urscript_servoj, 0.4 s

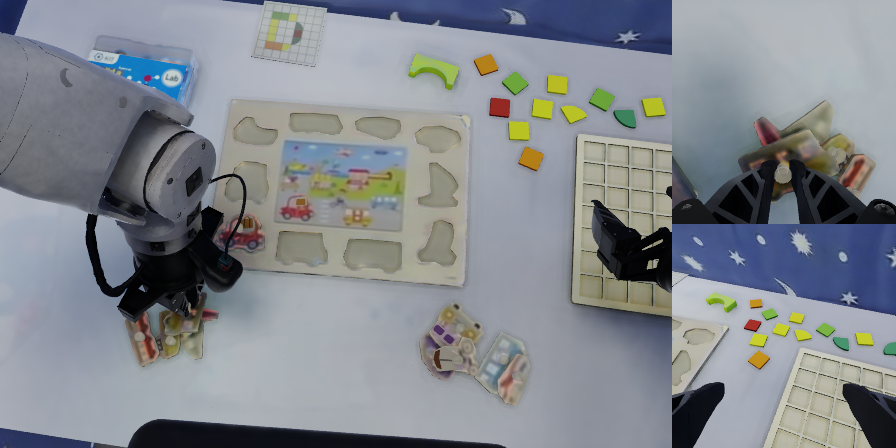R joints -114 -83 124 -133 -10 49 55, 353 -297 132, 77 24 -59, 27 -96 -3, 82. L joints -28 -67 71 -113 -50 12 -37, 243 181 25, -31 2 -95, -85 44 29, 10. Camera 81 -4 794, 33 2 -94, 7 -100 0
servoj([-1.9934, -1.4496, 2.1572, -2.3179, -0.1756, 0.8591, 0.9588]) # right
rq_move(0) # right
servoj([-0.4840, -1.1685, 1.2434, -1.9753, -0.8780, 0.2112, -0.6394]) # left
rq_move(224) # left

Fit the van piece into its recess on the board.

servoj([-0.5677, -1.1497, 1.2441, -2.0201, -0.8915, 0.2080, -0.6837]) # left
rq_move(255) # left
